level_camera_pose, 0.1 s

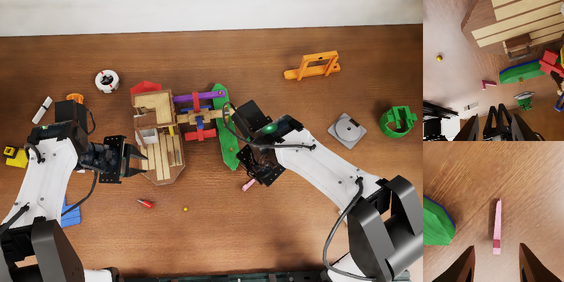R 117 831 256, 0 100 2, 71 2 -71, 32. L -157 774 253, 64 76 12, 6 -20 98, 26. Camera 914, 0 93 37, 100 0 0
R529708314500600502571502429032 L461693313564576512506480598026

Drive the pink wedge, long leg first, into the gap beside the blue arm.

R530712315500600500568500427032 L461693313564576512506480598027
